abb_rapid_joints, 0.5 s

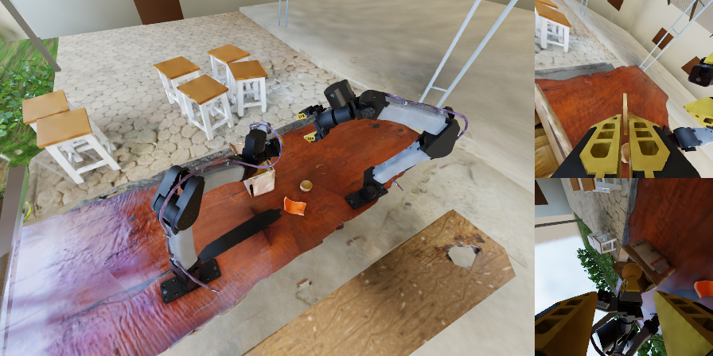R joints 46 65 72 -45 7 108, 245 -173 294, 63 48 -61, -61 -19 -77, 66. L joints -60 105 74 16 -1 -35, 280 -84 224, 49 -83 -28, -62 -56 55, 5. Camera -278 237 806, 56 -27 -79, -44 -90 0
T_ROB_R: MoveAbsJ [46.2,65.2,71.9,-44.6,7.0,108.0], vmax, fine, tool0;
T_ROB_R: g_MoveTo 66.4;
T_ROB_L: MoveAbsJ [-60.5,105.3,73.7,15.6,-1.0,-35.4], vmax, fine, tool0;
T_ROB_L: g_MoveTo 4.6;

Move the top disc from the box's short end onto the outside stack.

T_ROB_R: MoveAbsJ [46.4,68.3,69.7,-38.4,3.4,108.2], vmax, fine, tool0;
T_ROB_R: g_MoveTo 67.6;
T_ROB_L: MoveAbsJ [-61.2,108.6,75.2,28.7,-4.5,-37.7], vmax, fine, tool0;
T_ROB_L: g_MoveTo 1.4;
